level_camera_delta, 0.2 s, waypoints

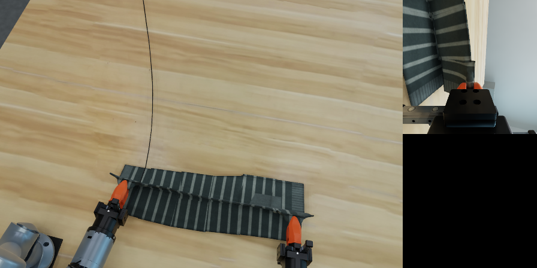R 215 818 121, 16 29 94, 5 -96 29, 12. L -188 822 208, 25 30 92, 7 -95 29, 12. Camera 918, 0 92 39, 100 0 0

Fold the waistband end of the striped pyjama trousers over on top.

R496507490500500500488 L498506488500500500488
